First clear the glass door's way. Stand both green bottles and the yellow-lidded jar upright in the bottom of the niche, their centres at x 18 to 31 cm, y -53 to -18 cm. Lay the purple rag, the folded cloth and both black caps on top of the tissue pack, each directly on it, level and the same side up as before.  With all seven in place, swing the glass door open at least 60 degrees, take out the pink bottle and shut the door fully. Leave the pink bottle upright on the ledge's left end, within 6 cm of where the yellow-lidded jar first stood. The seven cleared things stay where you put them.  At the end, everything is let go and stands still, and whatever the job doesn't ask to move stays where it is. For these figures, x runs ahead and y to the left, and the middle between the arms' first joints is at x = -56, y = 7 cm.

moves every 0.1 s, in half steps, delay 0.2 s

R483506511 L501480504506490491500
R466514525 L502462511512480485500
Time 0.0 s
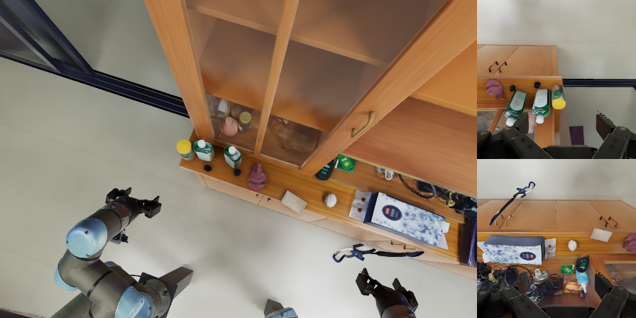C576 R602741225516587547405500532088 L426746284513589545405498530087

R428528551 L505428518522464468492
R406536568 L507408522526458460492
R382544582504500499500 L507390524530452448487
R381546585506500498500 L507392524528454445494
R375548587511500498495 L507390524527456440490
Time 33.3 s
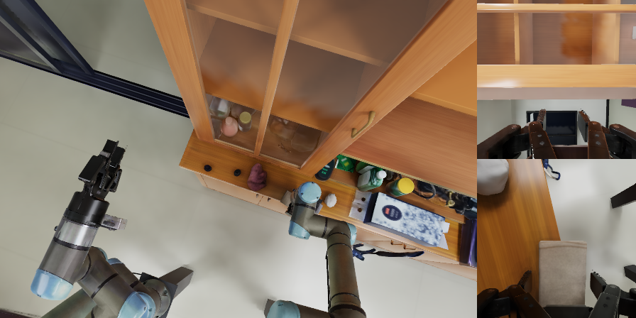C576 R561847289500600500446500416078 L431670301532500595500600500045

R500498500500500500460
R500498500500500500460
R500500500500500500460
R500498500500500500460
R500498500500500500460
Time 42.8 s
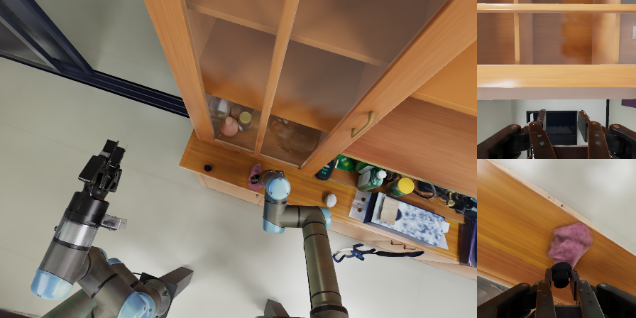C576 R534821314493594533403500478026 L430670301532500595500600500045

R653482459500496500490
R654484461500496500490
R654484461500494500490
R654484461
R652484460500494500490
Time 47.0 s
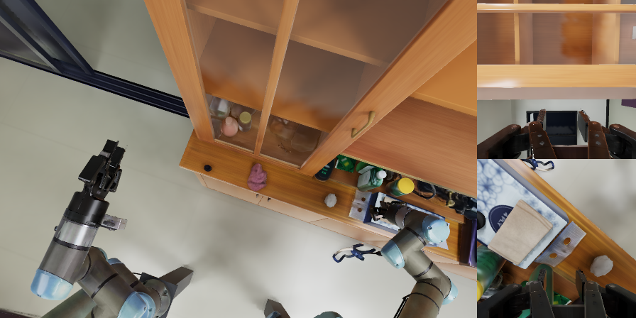C576 R632809282488594532406499467042 L430670301532500595500600500045

R334498530
R335500532501504497500
R334500533501504497500
R334500533500506500500
R335500532500504500505
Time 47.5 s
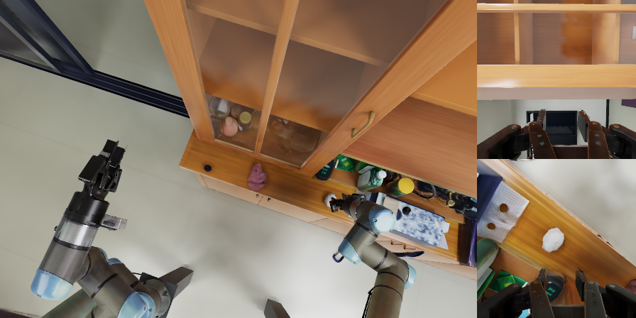C576 R595809290490594532405500470042 L430670301532500595500600500045

R335500532500504500505
R335502532500504500505
R335504532
R337504533500504500500
R337504533
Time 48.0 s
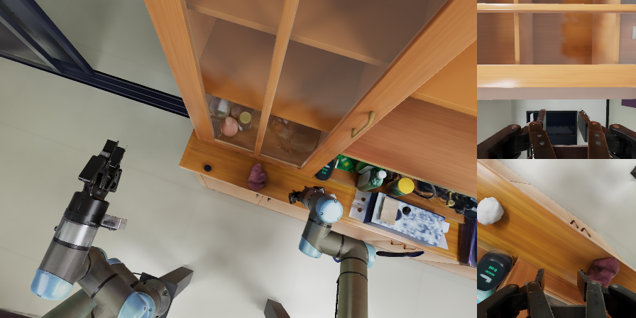C576 R554810298490594533404499474048 L430670301532500595500600500045

R338504535502506499500
R335504534
R335506534500506500500
R337506533
R336508536500504500500
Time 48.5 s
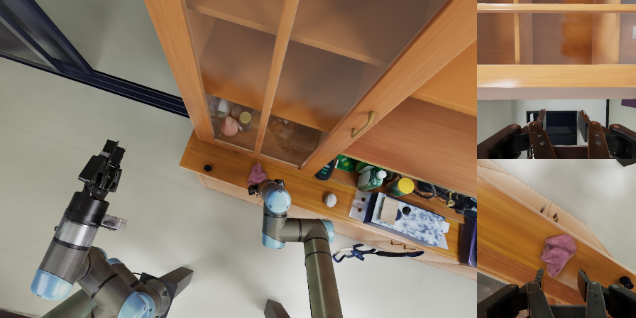C576 R520811305492594533403500476048 L430670301532500595500600500045

R335510534
R336514536500504500500
R334518537
R363540540500504500500
R387558540
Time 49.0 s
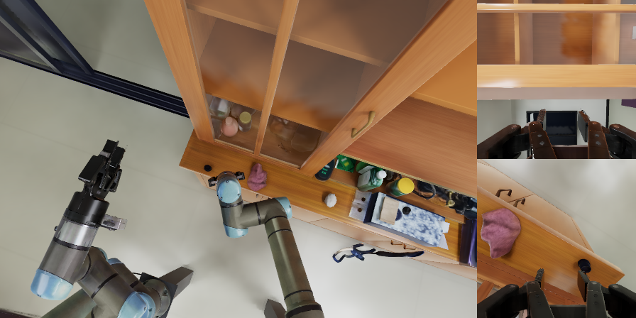C576 R483813313493594533402500479048 L430670301532500595500600500045

R441574535
R474572530
R501546516
R500518507
R500498500
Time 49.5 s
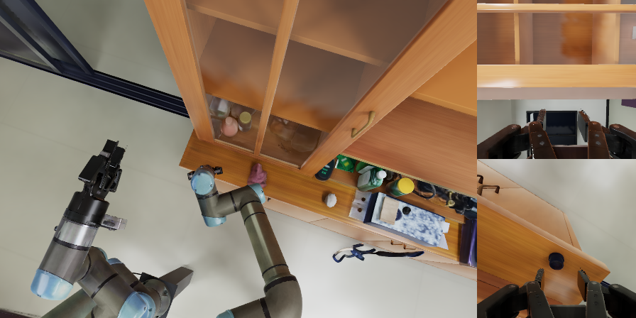C576 R466826321493594534402500480048 L430670301532500595500600500045

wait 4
R501520512
R500542522
R498568533
R498574533
R498564526
